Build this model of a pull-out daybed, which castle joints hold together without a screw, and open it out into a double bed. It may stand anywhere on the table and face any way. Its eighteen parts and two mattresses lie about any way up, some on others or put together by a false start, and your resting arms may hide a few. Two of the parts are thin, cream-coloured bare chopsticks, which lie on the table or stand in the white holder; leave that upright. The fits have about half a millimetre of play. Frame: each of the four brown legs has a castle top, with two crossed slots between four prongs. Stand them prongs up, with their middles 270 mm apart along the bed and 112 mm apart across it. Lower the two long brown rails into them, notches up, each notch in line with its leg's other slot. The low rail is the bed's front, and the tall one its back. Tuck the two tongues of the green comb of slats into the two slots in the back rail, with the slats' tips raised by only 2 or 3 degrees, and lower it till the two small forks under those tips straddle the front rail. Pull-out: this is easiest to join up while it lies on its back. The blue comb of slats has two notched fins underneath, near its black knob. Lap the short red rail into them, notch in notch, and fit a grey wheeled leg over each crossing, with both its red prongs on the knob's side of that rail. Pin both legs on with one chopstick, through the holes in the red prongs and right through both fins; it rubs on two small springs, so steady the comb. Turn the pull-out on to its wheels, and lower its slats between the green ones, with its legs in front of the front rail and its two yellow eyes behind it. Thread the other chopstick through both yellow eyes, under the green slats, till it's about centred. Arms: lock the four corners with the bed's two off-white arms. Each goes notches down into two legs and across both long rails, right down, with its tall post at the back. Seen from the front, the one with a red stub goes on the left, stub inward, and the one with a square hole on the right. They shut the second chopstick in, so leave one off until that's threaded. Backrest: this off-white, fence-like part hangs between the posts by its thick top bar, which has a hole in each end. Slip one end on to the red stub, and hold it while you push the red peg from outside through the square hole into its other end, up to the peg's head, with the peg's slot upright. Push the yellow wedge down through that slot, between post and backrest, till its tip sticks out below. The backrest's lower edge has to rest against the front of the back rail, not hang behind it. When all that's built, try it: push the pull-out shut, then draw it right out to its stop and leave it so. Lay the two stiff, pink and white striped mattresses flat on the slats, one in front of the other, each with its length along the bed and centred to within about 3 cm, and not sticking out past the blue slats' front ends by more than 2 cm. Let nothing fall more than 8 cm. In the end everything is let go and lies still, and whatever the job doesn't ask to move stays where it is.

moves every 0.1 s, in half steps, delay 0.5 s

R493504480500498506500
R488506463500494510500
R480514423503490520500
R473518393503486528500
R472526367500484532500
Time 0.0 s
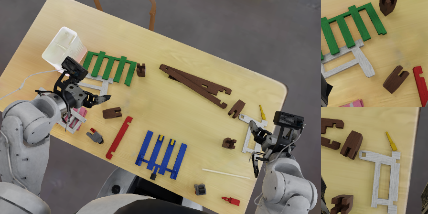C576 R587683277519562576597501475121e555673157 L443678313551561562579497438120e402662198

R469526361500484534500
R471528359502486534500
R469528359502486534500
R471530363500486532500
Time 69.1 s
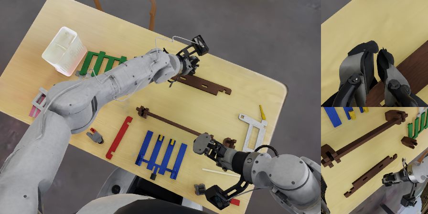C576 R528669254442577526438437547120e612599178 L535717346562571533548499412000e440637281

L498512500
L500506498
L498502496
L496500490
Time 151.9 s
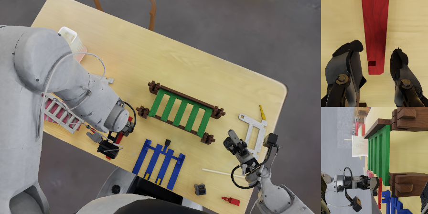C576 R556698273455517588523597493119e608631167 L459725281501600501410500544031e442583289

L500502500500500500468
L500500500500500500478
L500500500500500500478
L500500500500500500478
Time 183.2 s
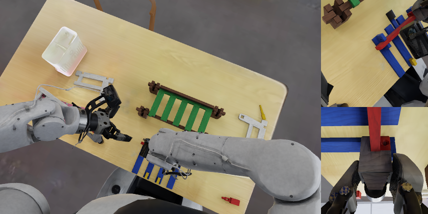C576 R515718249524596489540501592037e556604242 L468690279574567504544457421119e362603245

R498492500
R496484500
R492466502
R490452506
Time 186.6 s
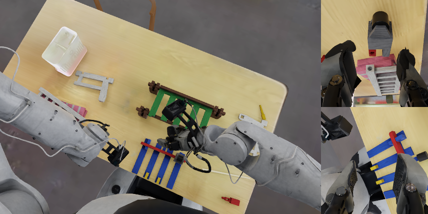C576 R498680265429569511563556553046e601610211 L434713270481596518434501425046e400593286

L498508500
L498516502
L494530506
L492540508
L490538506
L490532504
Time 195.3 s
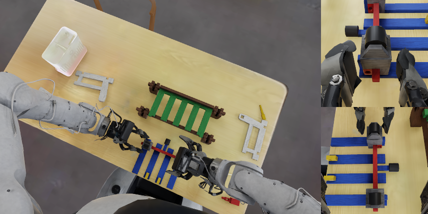C576 R505693254421552533540501592119e608617194 L481715263589526462462498408045e402622282

hold
hold
R500484502500500502460
R500466502500500502460
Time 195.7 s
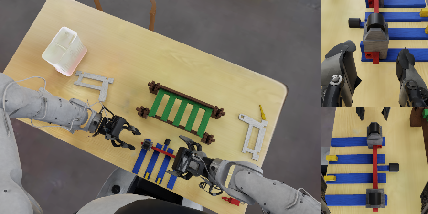C576 R505693254421552533540501592119e608617194 L474713267589526463462498408045e399620282

R493436512495510512460
R487416521487518523460
R486418535478528535460
R484426549470538543460
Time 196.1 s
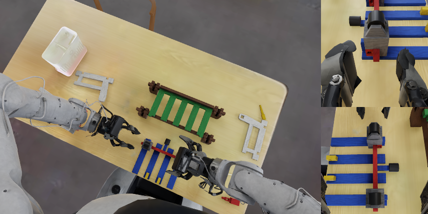C576 R505692254421551533540501592109e608617193 L474713266589526463462498408045e398620282

R495440558466546548467
R501448560466546548481
R517464565466550544492
R527472567464552542500
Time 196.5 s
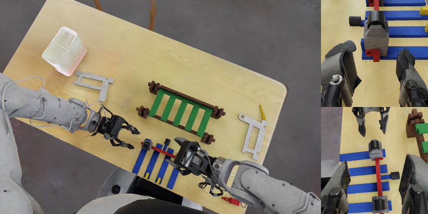C576 R503678258418543539550518585047e609615191 L474713266589526463462498408045e398620282

R537490560462552540500
R545500558462552536500
R552520548459554532500
R558530539459554530500e492536492
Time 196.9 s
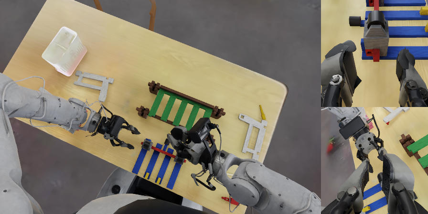C576 R504667272424528559563555555015e609618190 L474713266589526463462498408045e398620282

R559548523455554526500e492536490
R563556513453554522500
R558566491451552518500
R555572477451552516500
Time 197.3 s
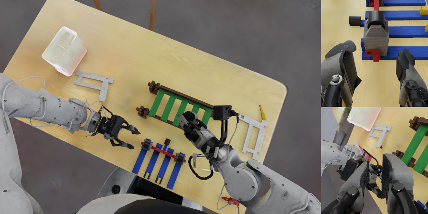C576 R515667285445530578558581510015e608623189 L474713266589526463462498408045e398620282

R548578454447550515500
R543578438444548511500
R532572418442542509500
R522566407440540507500
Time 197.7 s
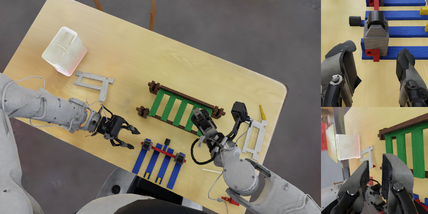C576 R529679287471552581539583461015e607629188 L474713266589526463462498408045e398620282

R513554395440536505500
R505546390442532505500
R501536388446526503500
R495530390448522502500
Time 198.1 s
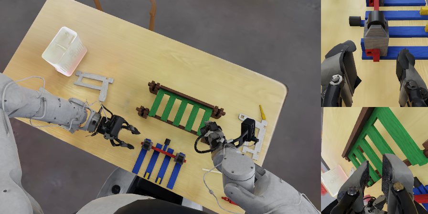C576 R539695275492580560511560421015e605633188 L474713266589526463462498408045e398620282

R492540418460516502500
R493552444474510501500e497496518
R497552470486506501500e499488518
R504540492
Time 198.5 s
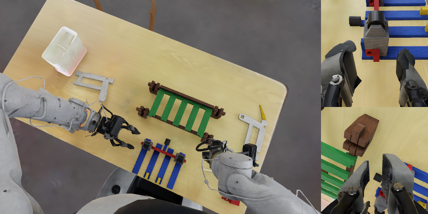C576 R541705252499598522488522403015e603635190 L474713266589526463462498408045e398620282

R504522502
R500508498
hold
hold
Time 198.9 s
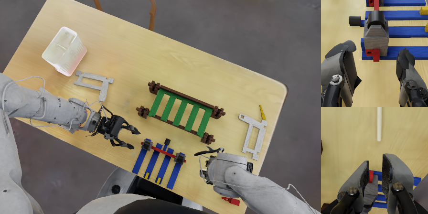C576 R540714239498600501480501402015e602636192 L474713266589526463462498408045e398620282

hold
hold
hold
hold
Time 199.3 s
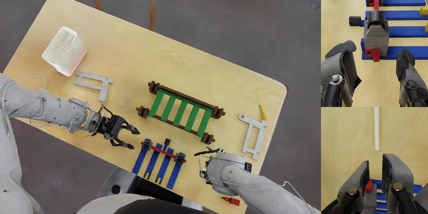C576 R540716239499600501480501402015e602636193 L474713266589526463462498408045e398620282

hold
R500510500
R500518500
R500532500
R500540500e495498514
R500540498e497496516
R504532502
R504522502
R502514500
R500506500
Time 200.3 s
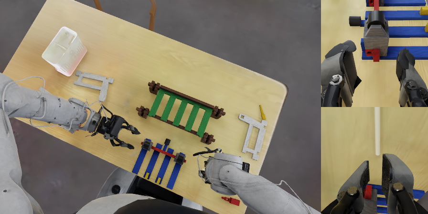C576 R539722239498600501479501402015e601637193 L474713266589526463462498408045e398620282

hold
R500502500500500500486
R500502500500500500486
R502502498500500500494
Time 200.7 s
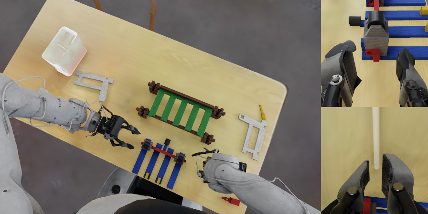C576 R540727239499600501480501402015e601637195 L474713266589526463462498408045e398620282

hold
Re502494506
Re502494506
R502496500
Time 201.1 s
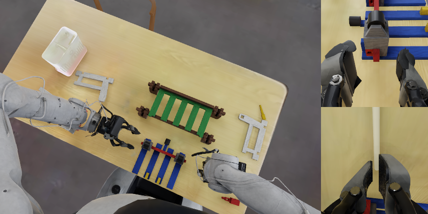C576 R540727239499600501480501402003e601637195 L474713266589526463462498408045e398620282

R502490498
R500478500
R502468502
R502458506
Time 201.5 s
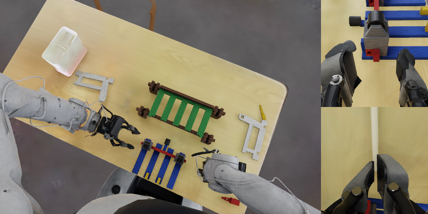C576 R540727239499600502480501402003e601636195 L474713266589526463462498408045e398620282

R502452504e512466509
R502460506e511464514
R504470506
R504484504
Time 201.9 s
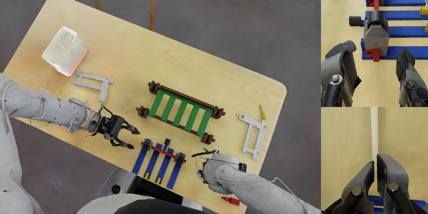C576 R539724239499600501480500402003e602635196 L474713266589526463462498408045e398620282

R502494502
R502498502
hold
hold
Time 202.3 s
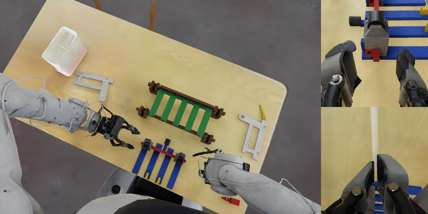C576 R540717239499600501480501402003e603630197 L474713266589526463462498408045e398620282

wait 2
R502478500 L500480500500500500540
R502460500 L500460500500500500540
R502430504502494500498 L502420500500500500540
R502410504500490500498e516438509 L504390500500500500540
R510422504502468500498e516430507 L514386501494492502531
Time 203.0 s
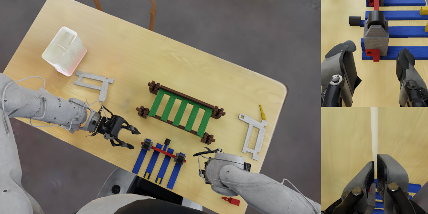C576 R540716239499600501480501402003e604629197 L474713266589526463462498408045e397618282

R520446503504448498498 L524400499486484509517
R526474497502434500498 L540434492471470519505
R526492495502424500498 L554462489459460526500
R528500491500424500498e509470484 L559482479451456530500
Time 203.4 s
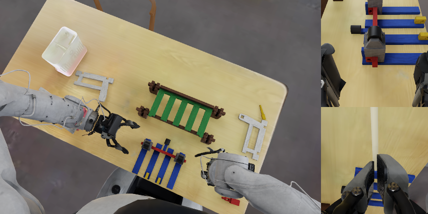C576 R539704238498600499483499402003e605624196 L473700266588528462462497408102e391610279

R525500489498422500498e499394522 L561490479450454534500
R532498492500422498498 L563492477450454534500
R542496492500412494498e470344545 L565492475450454534500
R549496486500402492498e465366532 L565492473448456535500
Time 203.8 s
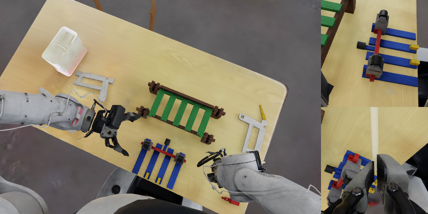C576 R544697238498600501537502407003e608611197 L482687267591536478489470405119e381599273

R553498481498394492498e457374528 L565492471448456535500
R557498477496390490498e449380528 L563496473451456532500
R559498473496388490498e445390525 L563498471453458532500
R559496475496394490498e449410518 L551516478463468526500
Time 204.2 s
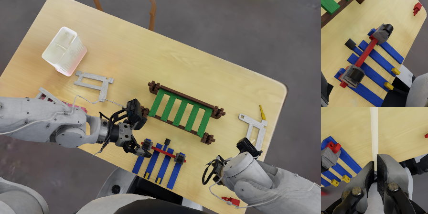C576 R546697238495600501570504429003e607598199 L492687265585553493529443423119e384598275

R553496479498406490498 L541530482473478515500
R541498488500418494498 L520542493484488509500
R533500488500420496498 L508538496494496504500e531518511
R534500490500420496498 L502524498e518506505
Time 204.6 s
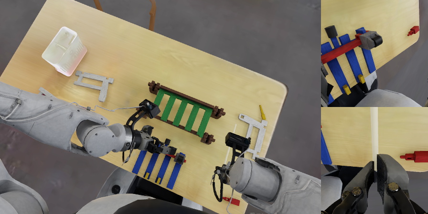C576 R551698236495600501599505485003e600580204 L503688262569572498567435465119e395599283

R533500488500422496498 L500510496
R530508491500428498498e488488505
R528516491500434498498e492500508
R520544493500456498498
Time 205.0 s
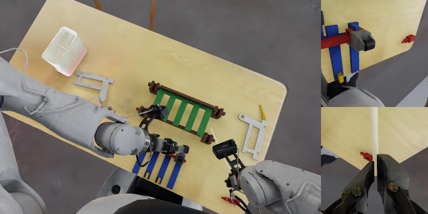C576 R558697233499600499587502548003e592568206 L508694260565576496574436480119e404603288

R514570493498476498498
R504592492496490500498
R500602494
R490584496
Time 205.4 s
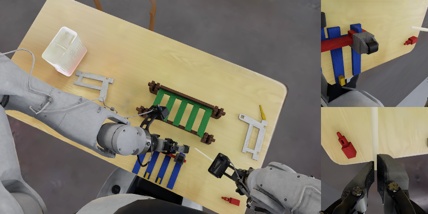C576 R564698231500600500549500587003e589566209 L508696260564577496575437480119e406604288

R482562501
R480534505
R484514505
R492504502
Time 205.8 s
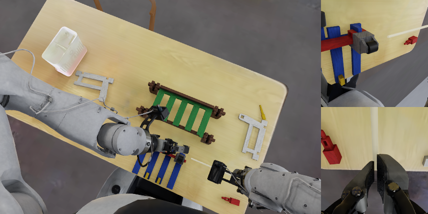C576 R566714231501600499540500591003e589576217 L508696260564577495575437480119e406604288

hold
hold
hold
hold
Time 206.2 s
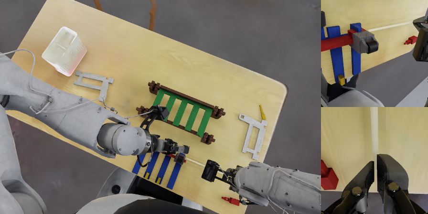C576 R562722232500600498540501592003e588585222 L508696260564577495575437480119e406604288

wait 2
L498500498508510498500
L498500496516520495500
L496500492528536493500
L495500488540550492500
L493502484546558492500
L493502484548560490500
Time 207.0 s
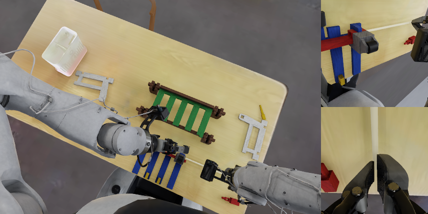C576 R562722232500600499540501592003e588585223 L508696260565576496573437474119e407603288

L491502486548560490500
L491502486548562490500
L491502486550562490500
L492504490550560492500
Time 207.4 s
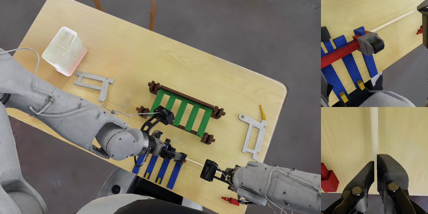C576 R562723232500600499540501592003e588585223 L508696258568573494556444439119e410599289

L492504490550560492500
L494502492550562490500
L492502492550562490500
L492502492550560490500
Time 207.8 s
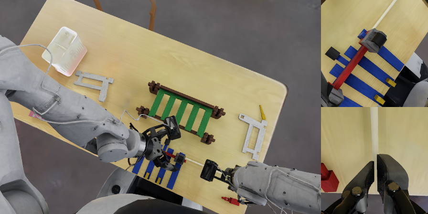C576 R562723232500600499540501592003e588585223 L507696254570570488515469406119e418592291

L492504490550560490500
L494504490550562490500
L492502492552562490500
L492502494551560488500
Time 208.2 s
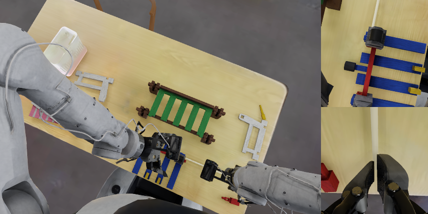C576 R562723232500600499540501592003e588585223 L506696251569570482471504405119e430585290

L492504490550560490500
L489504488550562492500e601468443
L491502488548560490500
L492502490546556492500
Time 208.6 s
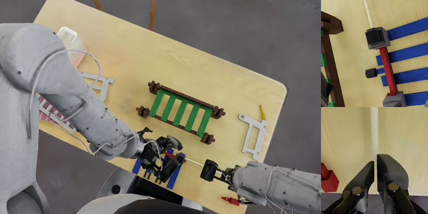C576 R562723232500600499540501592003e588585223 L505696249566571477436539434119e446578286

L492502492534542494500
L494500496524528497500e509492488
L496500500512512497500e484496511
L502496502
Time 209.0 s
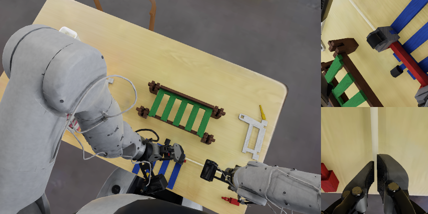C576 R562723232500600499540501592003e588585223 L504697246562574475422560484119e463572278

hold
hold
hold
hold
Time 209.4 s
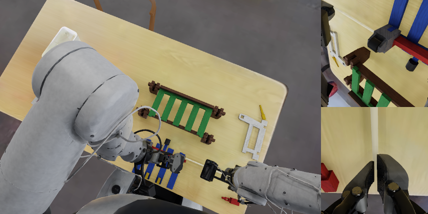C576 R562723232500600499540501592003e588585223 L503697245559577475423563513119e472570271

R498500502
R498500502502500498498
hold
R496500498
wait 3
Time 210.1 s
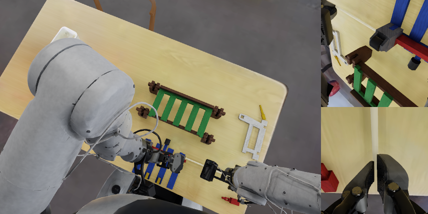C576 R562723233501600500540500592003e588586223 L503697245559576475424563513119e470570272

hold
hold
hold
hold
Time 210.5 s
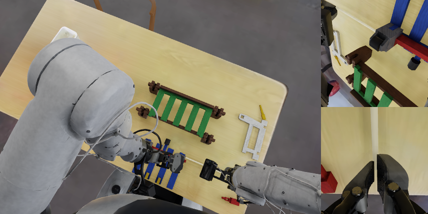C576 R562723232501600499540500592003e588586223 L503697245559576475424563513119e470570272

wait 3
R498500500
hold
R496500500
R494500500
R492500502
R494500502
R494500504
R494500504
R496500504
R496500504
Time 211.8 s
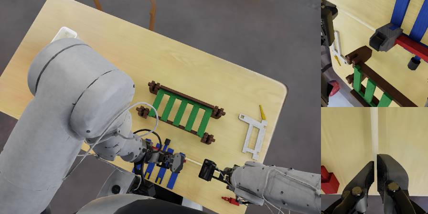C576 R561723232501600499540500592003e587586223 L503697245559576475424563513119e470570272

hold
hold
hold
hold
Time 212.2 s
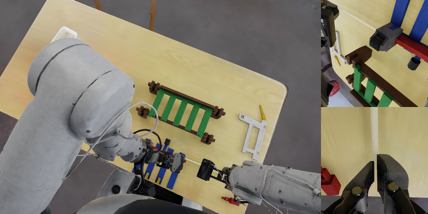C576 R559722233501600499540500592003e587586224 L503697245559576475424563513119e470570272

L500482498500500500460
L500462498500500500460
L502424502500500500460e437420489
L504394504502500500460e415392472
L508382506506506496460
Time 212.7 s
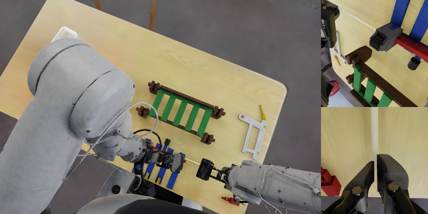C576 R559722233501600499540500592003e587586224 L503697245559576475424563513119e469568271

L504386504510512496460
L499420514522528493472
L495450518531544488485
L489480525539554488495
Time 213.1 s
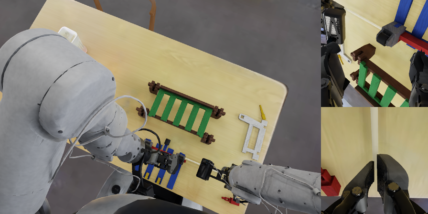C576 R559722233501600499540500592003e587586224 L502684245558577475423562512063e462558268

L489494529545560488500e530488457
L489500529547562488500
L491498528545562488500
L489500529545562488500e494494494
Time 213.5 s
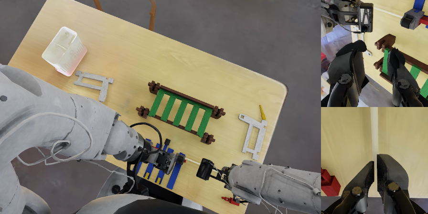C576 R559722233501600499540500592003e587586224 L501668245557577472431563535021e452542256

L489500531545562488500e480494505
L495496526543560486500
L493496526543562486500
L493504524541558486500
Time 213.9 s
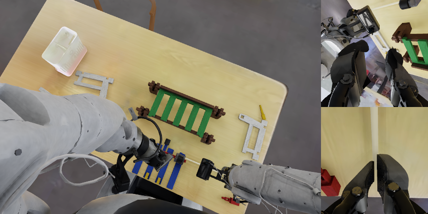C576 R559722233501600499540500592003e587586224 L499667249552581473464550579020e456539249

L493514524537552488500
L495542514526534493500
L498568510514520495500
L496592500504510500500
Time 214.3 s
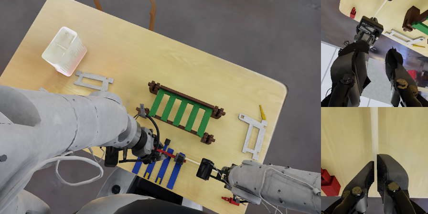C576 R559722233501600499540500592003e587586224 L496668254547585476510522597020e455539249

L498602500
L498608496
L498608496
L498604496
